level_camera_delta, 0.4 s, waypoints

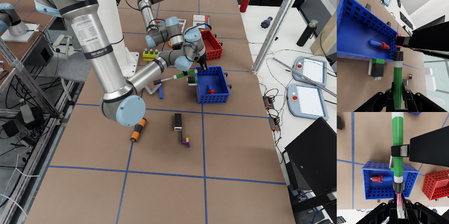R 226 818 902, 36 89 26, -23 -18 96, 15. L 112 846 882, 27 65 -71, 2 -74 -68, 22. Camera 1014, 1 82 58, 100 -1 0

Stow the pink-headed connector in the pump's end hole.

R486503497500500500485 L500500500500499501478
